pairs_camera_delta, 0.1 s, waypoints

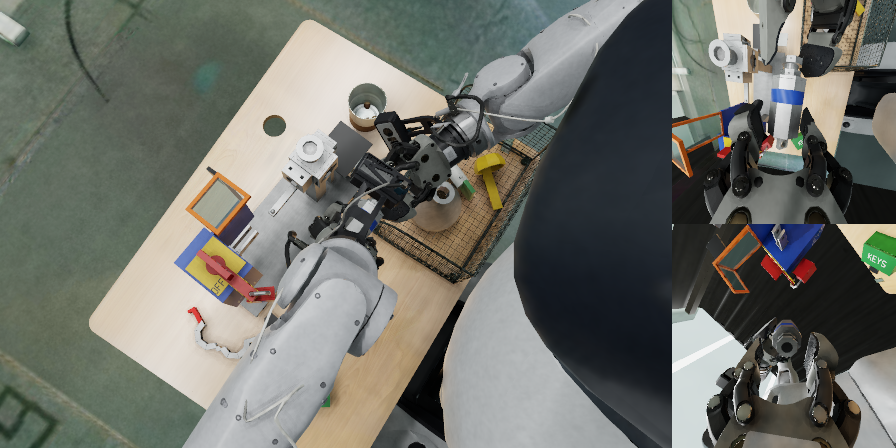R 59 -35 803, -80 60 2, 50 65 57, 59. L 20 12 774, 8 -25 96, 84 54 7, 47. Camera 1107, 0 -20 -98

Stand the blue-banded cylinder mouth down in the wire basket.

R: position x=-3 y=+5 z=-3 rotation rx=+0.4 ry=+0.1 rz=-0.2 grip=+1 | L: position x=+0 y=+0 z=+0 rotation rx=+0.0 ry=+0.4 rz=-0.2 grip=-47
